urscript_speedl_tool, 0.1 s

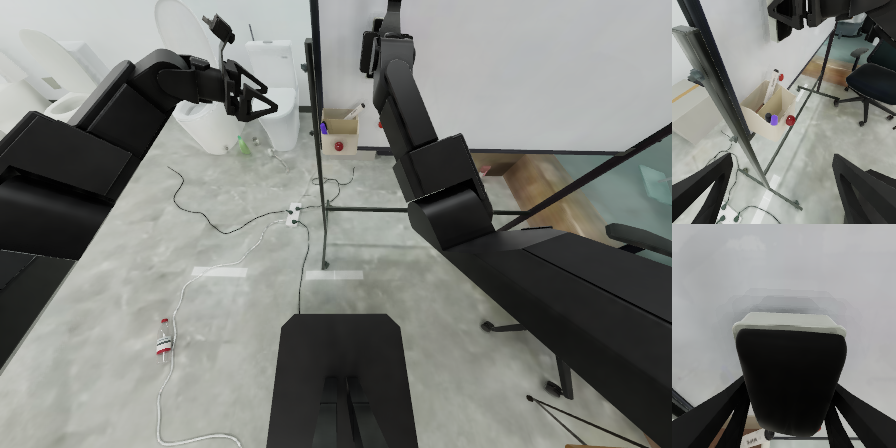R 110 191 610, 2 23 97, 100 4 -3, 54. L -160 233 474, 82 42 39, 43 1 -90, 85. Base. Camera 1337, 0 87 50, 100 0 0

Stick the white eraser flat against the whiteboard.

speedl(in_tool([0.004, 0.011, 0.027, -0.01, -0.05, 0.02]), a=5) # right
rq_move(130) # right
speedl(in_tool([0.000, 0.000, 0.000, 0.00, 0.00, 0.00]), a=5) # left
rq_move(39) # left
set_base([0.000, 0.000, 0.00])
